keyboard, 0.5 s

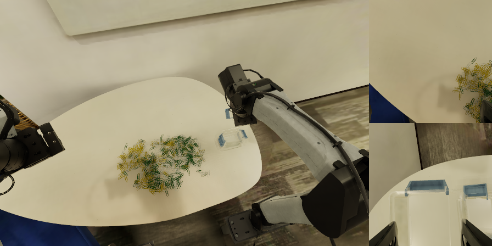R 211 523 385, 35 81 47, 13 45 -88, 57. L -343 391 170, -27 86 43, 83 -2 55, 98. Camera 701, 0 84 54, 100 0 0

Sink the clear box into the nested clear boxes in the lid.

R> a3 f19 s9 k4 q1 l2 x5
